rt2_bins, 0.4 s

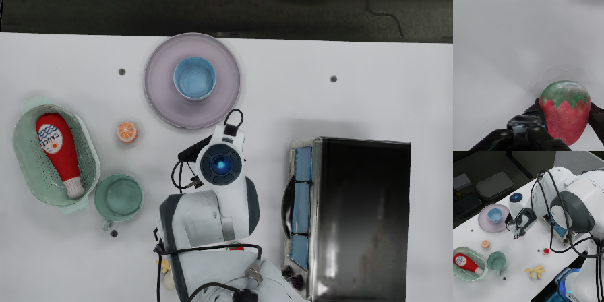R 498 24 44, 1 0 -100, 50 -86 1, 40. Camera 497 33 1061, 5 -3 -100, 1 -100 3

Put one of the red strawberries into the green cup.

0 114 182 182 117 136 159 255
